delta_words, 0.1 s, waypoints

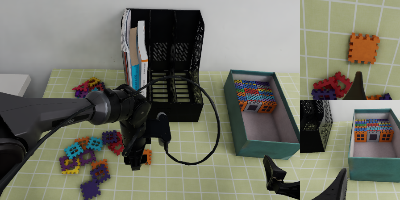R 329 478 221, -2 36 93, 100 5 0, 100. L -29 562 281, 2 100 0, 8 0 -100, 56. Camera 629, 1 76 65, 100 -1 0

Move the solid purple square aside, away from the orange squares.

R right 0 L left 52 up 11 near 33 tipaway 2 ccw 9 tipleft 1 open 1
